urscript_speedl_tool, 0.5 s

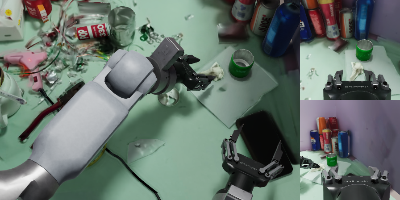R 229 893 347, 43 31 85, 89 0 -45, 80. L 135 978 550, 60 67 45, 60 0 -80, 58. Camera 1017, 0 90 43, 100 0 0

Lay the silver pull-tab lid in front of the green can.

speedl(in_tool([0.000, 0.000, 0.000, 0.00, 0.00, 0.00]), a=5) # right
rq_move(56) # right
speedl(in_tool([-0.116, -0.001, -0.119, 0.49, 0.16, -0.40]), a=5) # left
rq_move(65) # left
